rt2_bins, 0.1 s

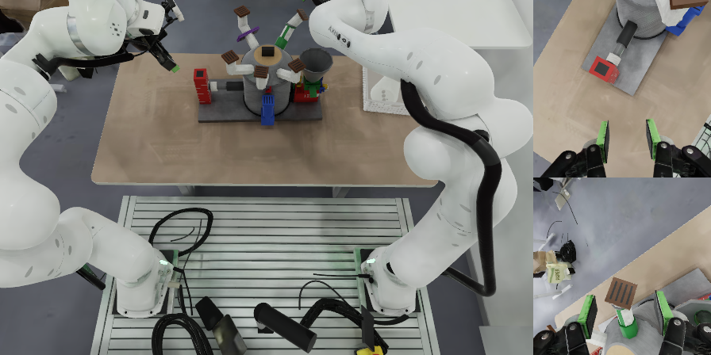R 714 -135 330, 62 18 -77, -40 -76 -51, 62. L 504 287 302, 23 -28 -93, -83 -55 -3, 41. Camera -192 25 1009, 43 -2 -91, 0 -100 2

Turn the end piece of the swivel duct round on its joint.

0 128 127 127 129 124 139 61 128 128 128 128 128 128 128
